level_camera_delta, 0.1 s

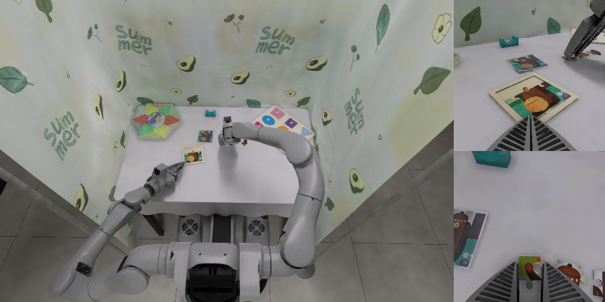R -9 1156 823, -6 86 50, 99 0 12, 27. L -234 1158 675, 47 42 78, 85 0 -52, 0. Camera 1177, -1 84 55, 100 1 0

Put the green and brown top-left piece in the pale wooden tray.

R499503500500500500501 L500500500
